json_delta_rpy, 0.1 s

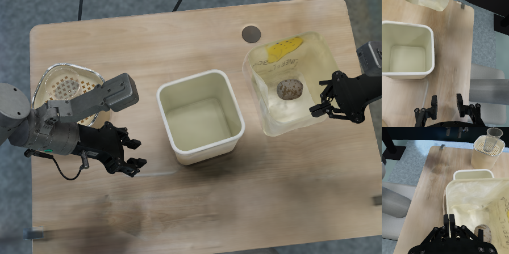R 390 -210 314, -17 81 -56, 98 21 1, 1. L 363 106 266, -8 -65 -76, -94 -21 28, 32. Camera 168 29 1074, 27 -3 -96, -11 -99 0

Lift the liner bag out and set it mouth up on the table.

{"right": {"position": {"x": -0.5, "y": -10.1, "z": -9.5}, "grip": 0.00}, "left": {"grip": 0.47}}
